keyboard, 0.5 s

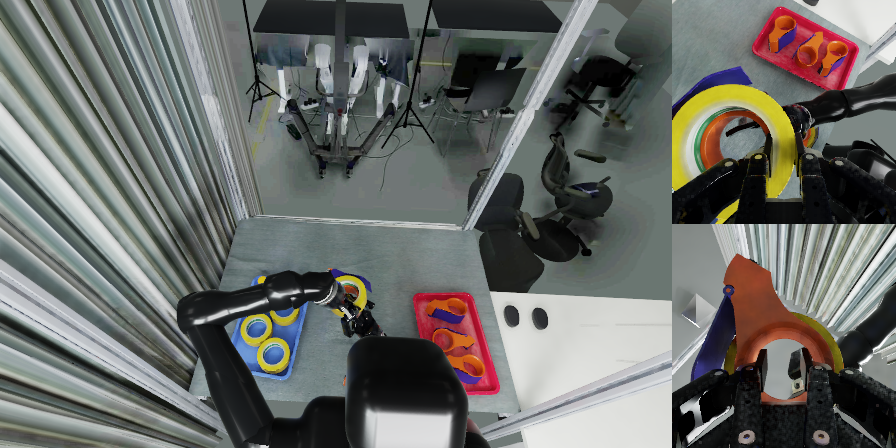R 51 941 450, -52 -78 35, -61 5 -79, 33. L 67 884 409, 52 84 14, 45 -13 -89, 23. Camera 1284, 1 78 62, 100 -2 0

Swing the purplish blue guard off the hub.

R> z40 L> z25
